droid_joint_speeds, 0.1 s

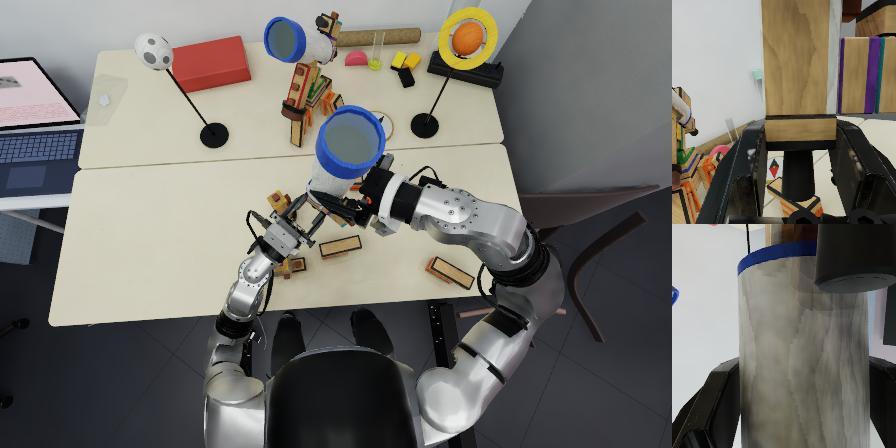R joints -84 -64 28 -9 -77 -54 1, 310 2 334, 49 82 -28, -86 51 1, 60. L joints -22 27 -14 -28 -22 15 -17, 320 21 213, 69 -69 22, -65 -73 -21, 31. Camera 138 0 703, 27 -1 -96, -5 -100 0

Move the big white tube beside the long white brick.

[0.03, -0.02, 0.15, 0.01, 0.07, -0.11, 0.04, 0.42, -0.05, -0.04, 0.05, -0.08, 0.02, -0.15, -0.02, 0.76]
